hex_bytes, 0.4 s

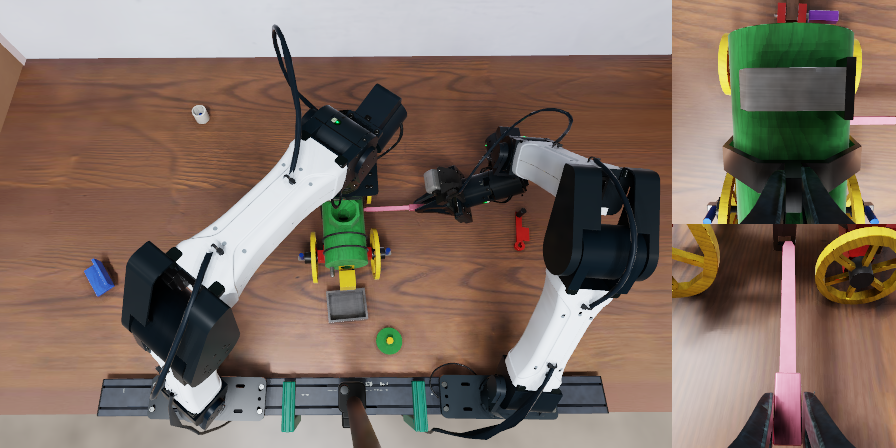R 171 745 304, -82 57 -5, -6 0 100, 11. L 8 617 290, -1 96 27, 100 0 6, 7. Camera 794, 0 94 34, 100 0 0

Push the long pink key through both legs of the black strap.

819803825800800800FFF800800800800800800FFF
